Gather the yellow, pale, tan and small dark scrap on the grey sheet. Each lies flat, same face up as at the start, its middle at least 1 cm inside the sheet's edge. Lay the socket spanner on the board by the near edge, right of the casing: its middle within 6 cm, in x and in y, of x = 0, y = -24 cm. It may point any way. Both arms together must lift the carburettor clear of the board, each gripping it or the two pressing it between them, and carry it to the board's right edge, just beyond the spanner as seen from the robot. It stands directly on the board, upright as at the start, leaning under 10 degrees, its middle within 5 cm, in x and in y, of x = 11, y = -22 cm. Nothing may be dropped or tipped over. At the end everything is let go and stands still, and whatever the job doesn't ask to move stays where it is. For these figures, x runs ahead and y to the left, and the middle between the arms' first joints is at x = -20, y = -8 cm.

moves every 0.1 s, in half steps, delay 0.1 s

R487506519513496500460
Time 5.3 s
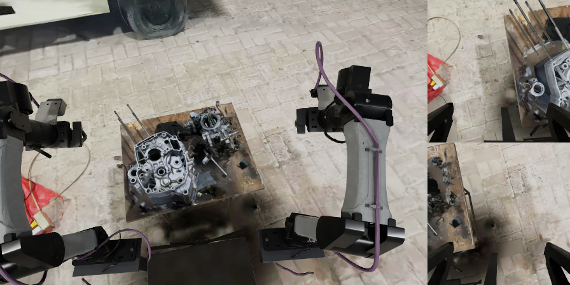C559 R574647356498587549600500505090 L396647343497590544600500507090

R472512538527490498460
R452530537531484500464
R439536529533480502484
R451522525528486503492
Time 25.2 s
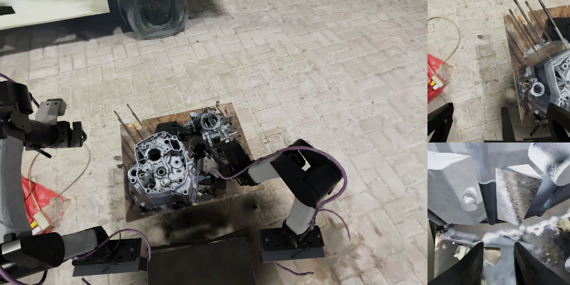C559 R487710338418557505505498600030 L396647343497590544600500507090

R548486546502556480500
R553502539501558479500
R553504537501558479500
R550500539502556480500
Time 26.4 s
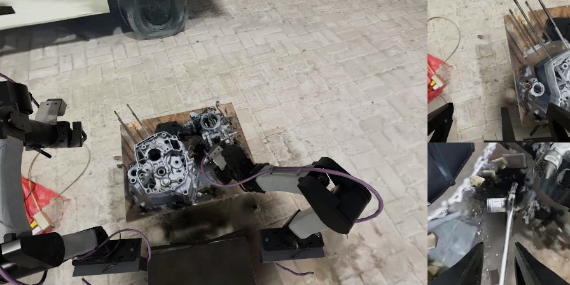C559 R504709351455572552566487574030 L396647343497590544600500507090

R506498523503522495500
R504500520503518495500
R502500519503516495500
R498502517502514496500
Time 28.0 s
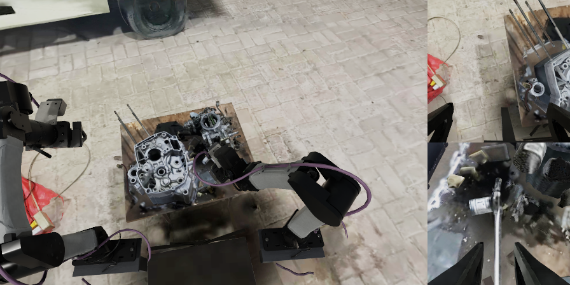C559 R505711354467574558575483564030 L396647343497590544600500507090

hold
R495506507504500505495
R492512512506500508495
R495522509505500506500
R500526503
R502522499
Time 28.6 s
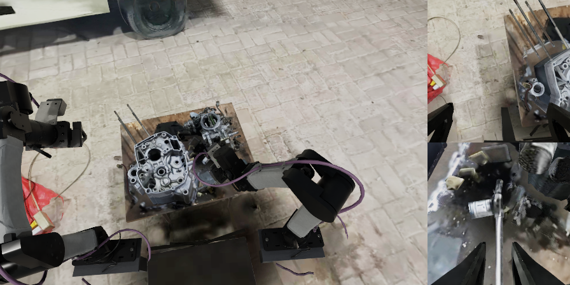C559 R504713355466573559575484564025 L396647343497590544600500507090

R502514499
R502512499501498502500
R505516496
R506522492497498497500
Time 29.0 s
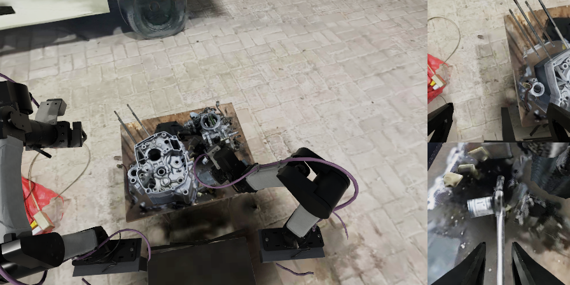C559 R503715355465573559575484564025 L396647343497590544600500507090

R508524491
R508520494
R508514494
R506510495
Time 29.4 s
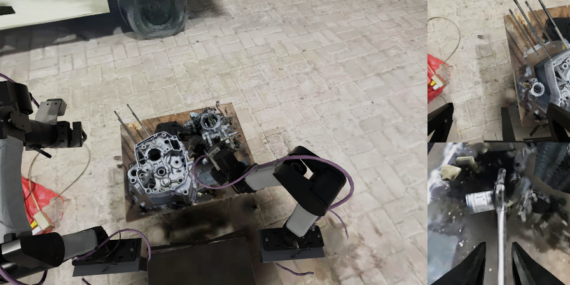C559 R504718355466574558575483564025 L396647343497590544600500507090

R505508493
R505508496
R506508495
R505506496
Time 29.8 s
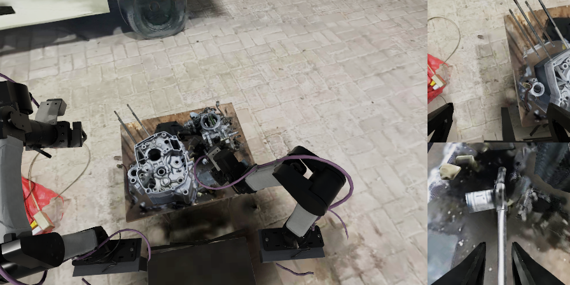C559 R504718355466574558575483564025 L396647343497590544600500507090

R503504497
hold
R499500498498500501475
R499500498498500501475
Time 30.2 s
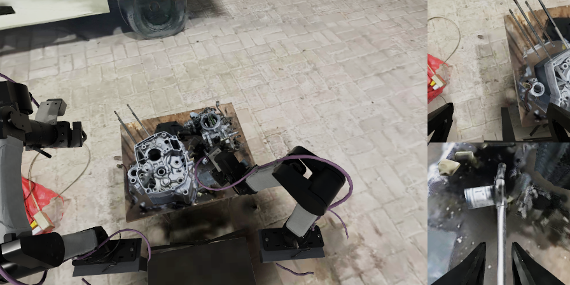C559 R505719354466574559575483564017 L396647343497590544600500507090

R499502498497500500492
R499502498497500500492
R499502498497500500492
hold
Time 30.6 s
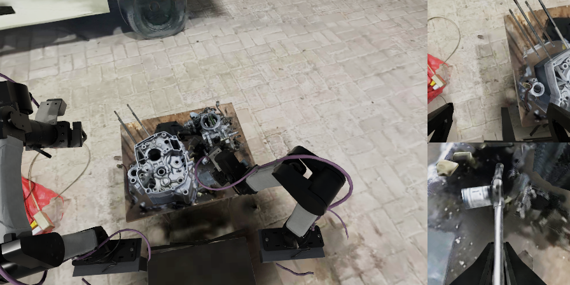C559 R505718355466574559575483564009 L396647343497590544600500507090

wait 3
R498490491497490500492
R496480485496480498492
R502466480496466498492
R508454478500454500492
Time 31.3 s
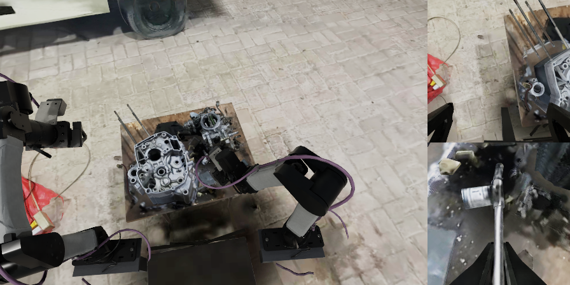C559 R505718354465575556572484567009 L396647343497590544600500507090

R516450482504448505492
R519448485509446508492
R517454483513444510492
R513460479515442511492
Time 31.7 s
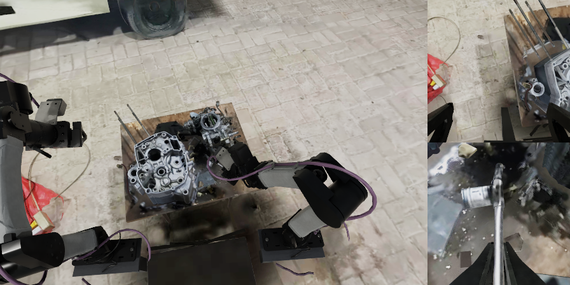C559 R511715351456578544557487581009 L396647343497590544600500507090

R512468477515440511492
R514472476515440511492
R514472476515440511492
R516472472515438511492
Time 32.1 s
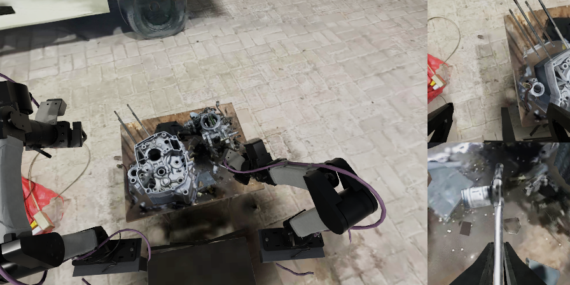C559 R518714348445578531535488593009 L396647343497590544600500507090

R516472472515438511492
R515470475514438514492
R515466480516438516492
R516470479514438514492
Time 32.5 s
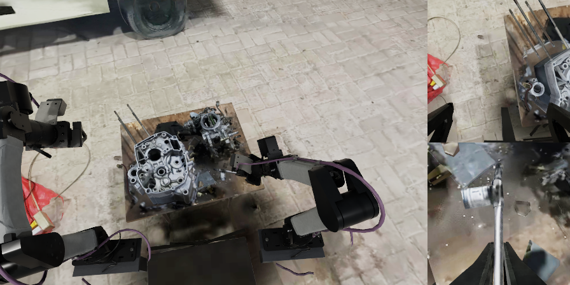C559 R524714345439577519515488598009 L396647343497590544600500507090

R517480473510438512492
R517488468509440511492
R516496469506442511492
R514500470505448509492
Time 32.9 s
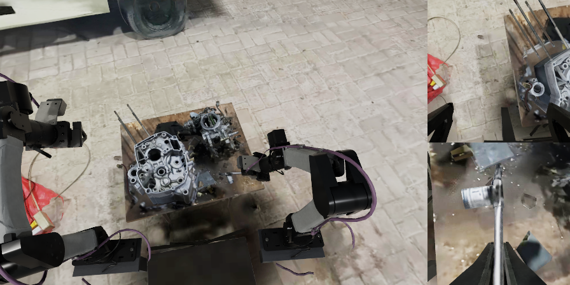C559 R530714344436577506491484598009 L396647343497590544600500507090

R506496472503458510492
R499496477502468512492
R495496481499476511492
R494498487496480511492
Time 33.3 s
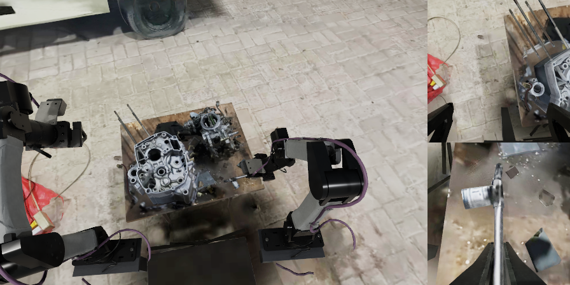C559 R533717343437577496472483595009 L396647343497590544600500507090

R493492488496486511492
R493494488495492509492
R493500485494496508492
R493504485491498508492
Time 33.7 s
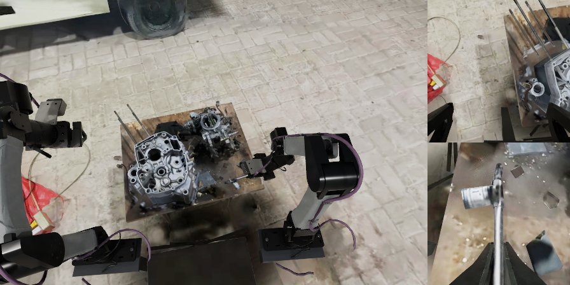C559 R533718343436576492467482593009 L396647343497590544600500507090

R493504485492500506492
R497502487495500504492
R498502488
R498502488
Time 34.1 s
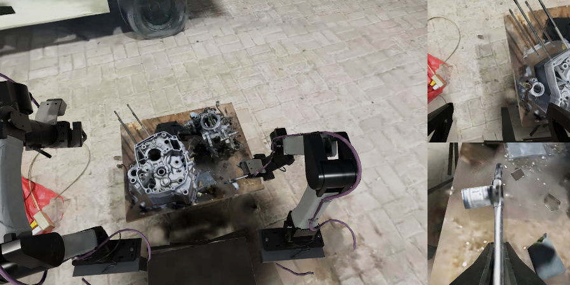C559 R533718343434575491468483593009 L396647343497590544600500507090

R500502487
R498502488
R498502488
R500500487
R500500490
R501500492
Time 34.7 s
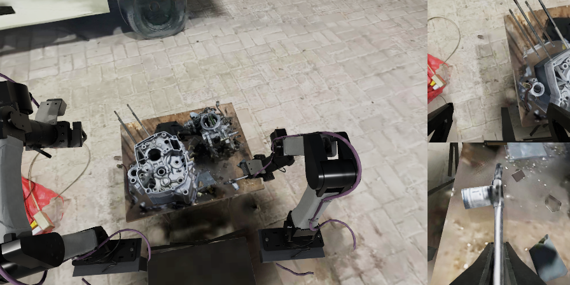C559 R532718342433574491468483593009 L396647343497590544600500507090

R501500494
R502500496
R502500496
R502500496
R502500496
R502500496
R502500496
R502500496
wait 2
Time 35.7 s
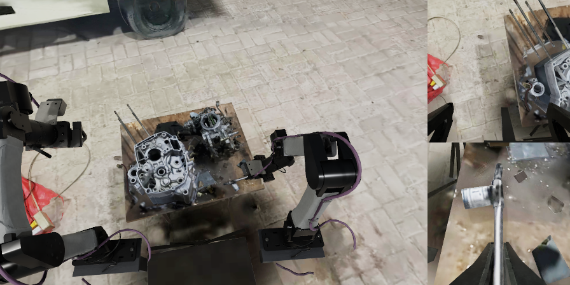C559 R532718341433574490468483593009 L396647343497590544600500507090

hold
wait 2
R501500502500500500516
R501500502500500500516
R500500503500500500513
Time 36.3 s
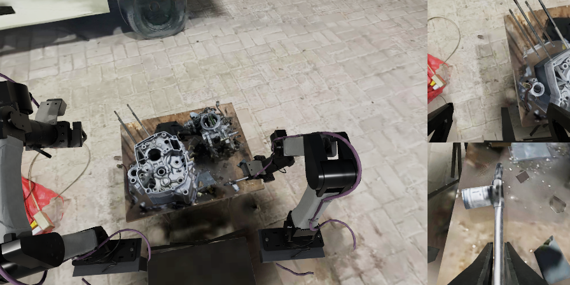C559 R532718341434574489467484593017 L396647343497590544600500507090

R499498506
R498498507
R498498507
R498480504497506500500
R497464503492510496500
R490444513492526494500
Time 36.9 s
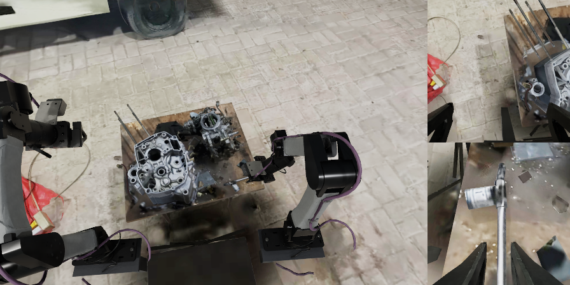C559 R533718340434574489468486594024 L396647343497590544600500507090

R483432527494540489500
R470440533495548488500
R461454532495552488500
R460474530495554488500
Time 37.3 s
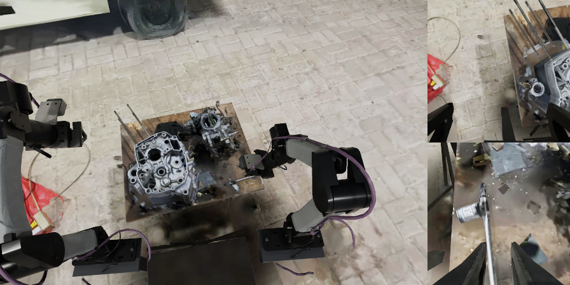C559 R530707343436577499482486597024 L396647343497590544600500507090

R462488526494556489500
R463494528494556489500
R464496529495558491500
R463496530495558491500
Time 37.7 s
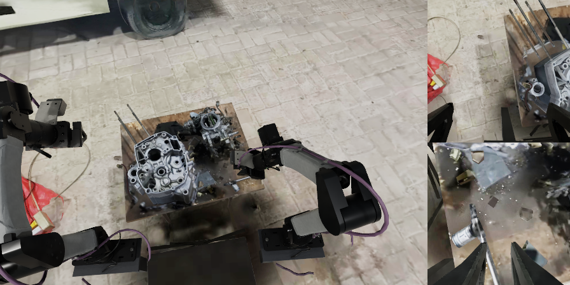C559 R523705343443582508503492600024 L396647343497590544600500507090

R463496528496558493500
R460494530496558493500
R460492530498558494500
R460492533499558496500
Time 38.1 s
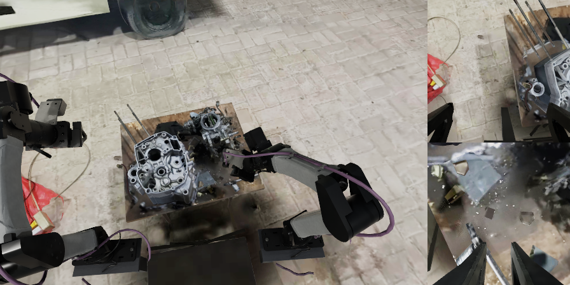C559 R517707342453587516527497596024 L396647343497590544600500507090

R456488538500558497500
R453492541503556500500
R452496539504556502500
R460502530503548503500
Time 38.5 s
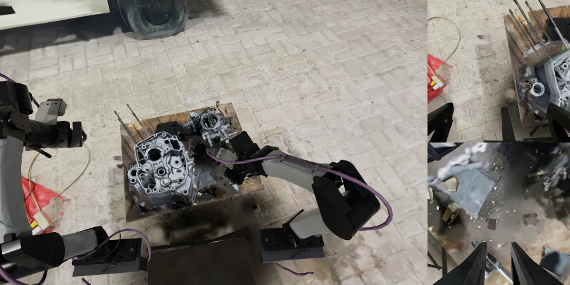C559 R513708342461590521546499589024 L396647343497590544600500507090

R466502525504540505500
R469500525507530505500
R472496526508522506500
R475496523508516506500
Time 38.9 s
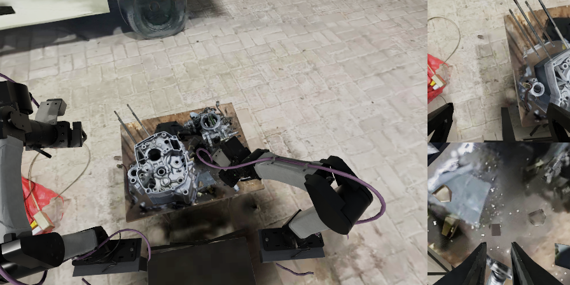C559 R510711341468592524560500580024 L396647343497590544600500507090

R475496520508514506500
R476500517508510506500
R477502513507508505500
R480500516507506505500
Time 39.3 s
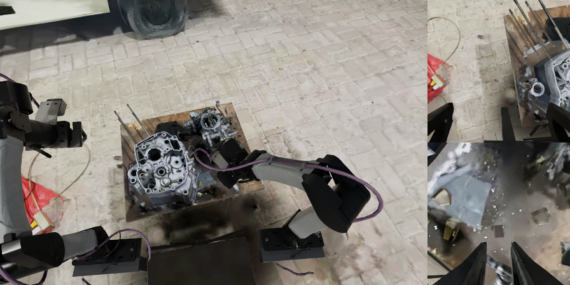C559 R509712341469592524563501577024 L396647343497590544600500507090

R481498515508506506500
R481496518508504506500
R483496517509504505500
R483496517509502505500
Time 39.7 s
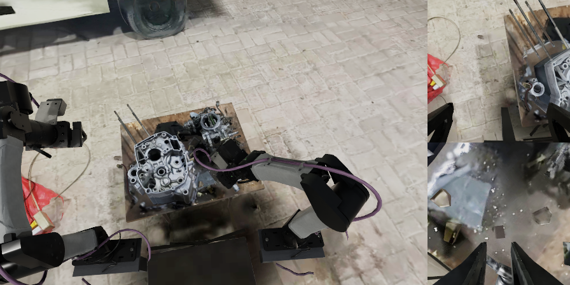C559 R509712340470592525565501576024 L396647343497590544600500507090

R483496517509502505500
R486498514507502505500
R490498510505502503500
R494498505
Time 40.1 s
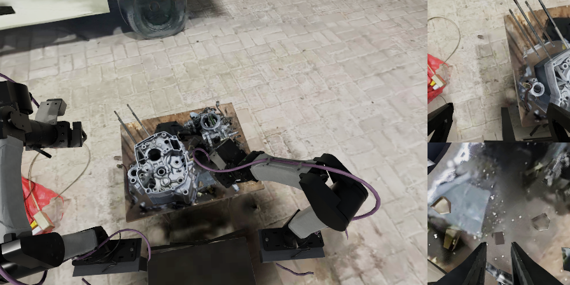C559 R508712342468591528565500576024 L396647343497590544600500507090

R497498503
hold
hold
hold
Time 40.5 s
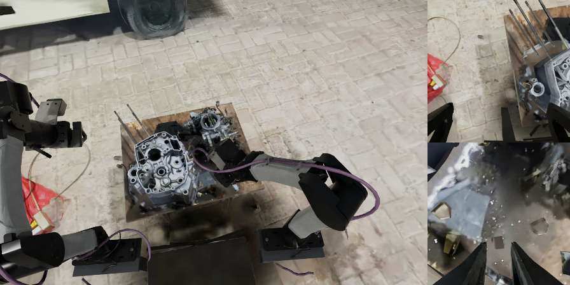C559 R507711343468590529566499576024 L396647343497590544600500507090

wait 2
R497510503501488502509
R489520506504478505509
R491526508503480503505
R492526506503486503500
R492512506503492503500
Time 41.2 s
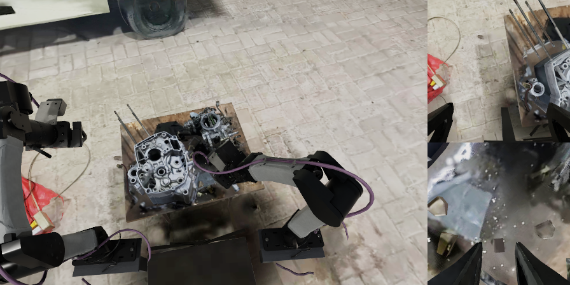C559 R507716343467590527560498580032 L396647343497590544600500507090

R494510505501494504500
R494510505501496504500
R497512503
R500514500
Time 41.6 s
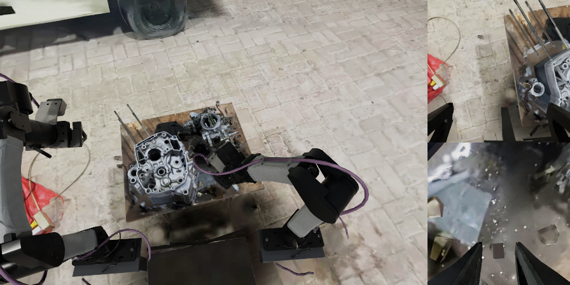C559 R506718343466590528560498580032 L396647343497590544600500507090

R500514500498496501500
R502514499
R499510498
R500506497
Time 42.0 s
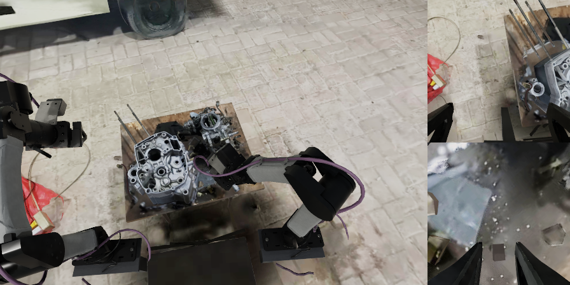C559 R507720343466590528559498580032 L396647343497590544600500507090

R502508496
R502506496
R502506496
R505508496
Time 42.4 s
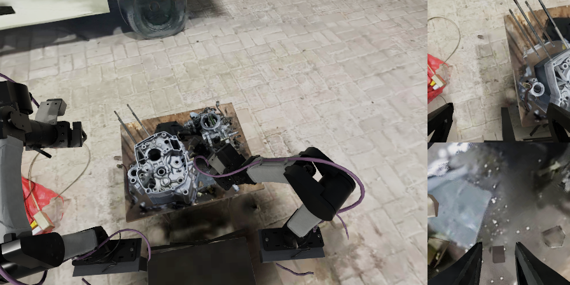C559 R506720343465590528559498581032 L396647343497590544600500507090

R505506496
R503506495
R505506496
R505506496
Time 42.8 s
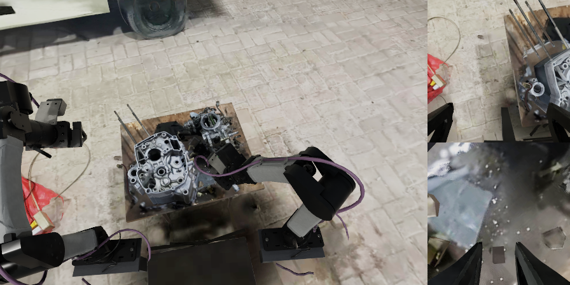C559 R506720343464589527558498581032 L396647343497590544600500507090

R505506496
R505506496
R505506496
R505506496497502497495
R505506496497502497495
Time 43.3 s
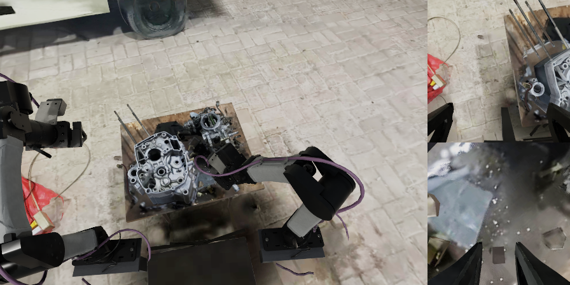C559 R506720343464589527558499581032 L396647343497590544600500507090

R505506496497502497495
R506506498497502497495
R506506498497502497495
R507506499499502496495
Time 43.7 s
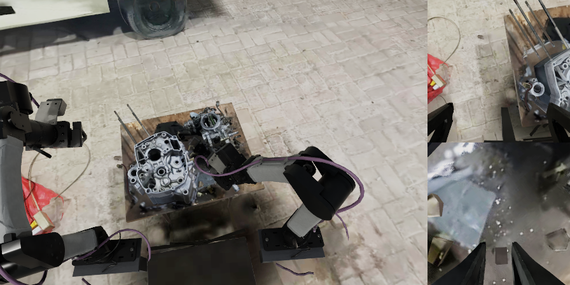C559 R506720342463589526557500582024 L396647343497590544600500507090

R507506499498502494495
R509506498498502494495
R509506498498502494495
R509506498498502494495
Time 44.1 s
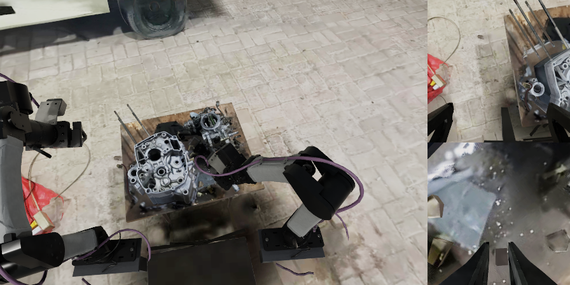C559 R505720343463589526557500582018 L396647343497590544600500507090

R509506498498502494495
R509504498499502496495
R509504498499502496495
R507504499499502496495
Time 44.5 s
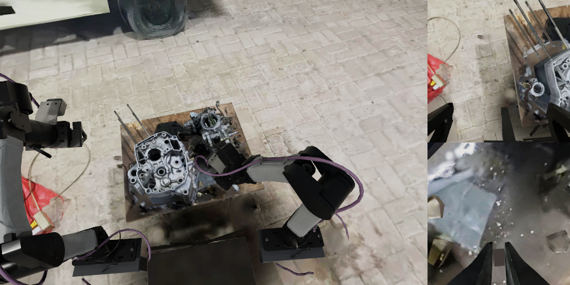C559 R505720343463589526557500582011 L396647343497590544600500507090

R507504499499502496495
R509504498499502496495
R507504499499502496508
R507504499
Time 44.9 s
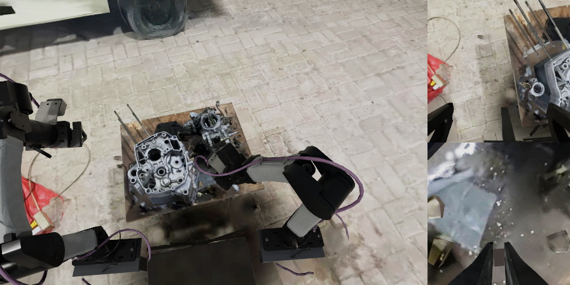C559 R505720343463589526557500582011 L396647343497590544600500507090

R507504499
R507504499
R509504498
R509504498
R509504498
R509504498
R509504498
R510494497498502494500
R513484494496502493500
R507468496498502494500
R501452502500500500500
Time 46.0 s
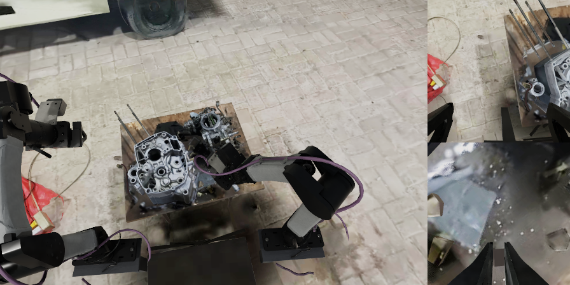C559 R506720342464590525557500582011 L396647343497590544600500507090

R476420517511498514500
R445388537524496529500
R429390540533494540500
R426406532536492543500
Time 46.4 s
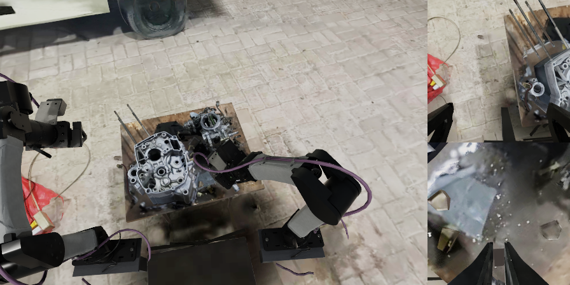C559 R506714342464590525558500582011 L396647343497590544600500507090

R434432518530490540500
R439448504526488538500
R440448503525490539500
R439442504527490542500
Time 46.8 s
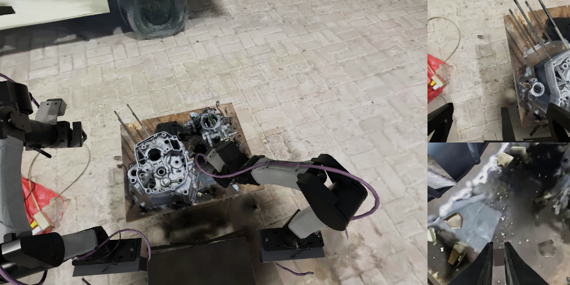C559 R501711343455583531555498584011 L396647343497590544600500507090

R437438505527490542500
R437436505527490542500
R438436507523492541500
R443440506522492539500
